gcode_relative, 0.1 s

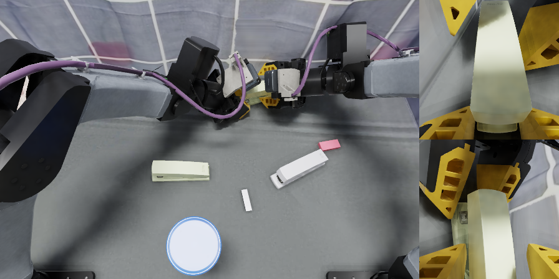R 420 -122 40, 27 81 -51, 81 9 57, 46. L 400 -74 12, 27 -74 -61, -94 -35 0, 32. Camera 53 2 554, 41 0 -91, 0 -100 0

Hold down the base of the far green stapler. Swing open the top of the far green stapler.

T1 G91 G1 X0.0 Y0.0 Z0.0 A0.0 B0.0 C0.0 S46.2
T2 G91 G1 X0.0 Y0.0 Z0.0 A0.0 B0.0 C0.0 S26.4
